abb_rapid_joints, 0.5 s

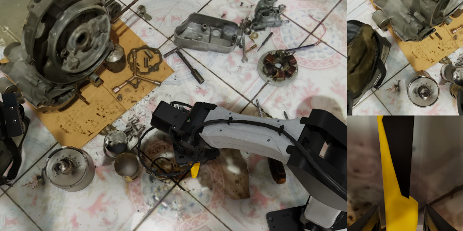R joints 49 107 65 -49 -1 49, 204 -39 17, -3 -1 -100, 1 -100 1, 41. L joints 13 76 97 -84 6 12, 273 323 314, 47 0 -88, -1 -100 0, 98. Camera 26 49 862, 33 -6 -94, -18 -98 0
T_ROB_R: MoveAbsJ [49.2,107.3,65.3,-49.3,-0.7,48.9], vmax, fine, tool0;
T_ROB_R: g_MoveTo 41.5;
T_ROB_L: MoveAbsJ [13.0,76.1,97.4,-83.6,6.3,11.9], vmax, fine, tool0;
T_ROB_L: g_MoveTo 98.1;

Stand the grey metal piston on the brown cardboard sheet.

T_ROB_R: MoveAbsJ [49.6,105.4,68.0,-53.4,-0.2,49.1], vmax, fine, tool0;
T_ROB_R: g_MoveTo 88.5;
T_ROB_L: g_MoveTo 98.2;
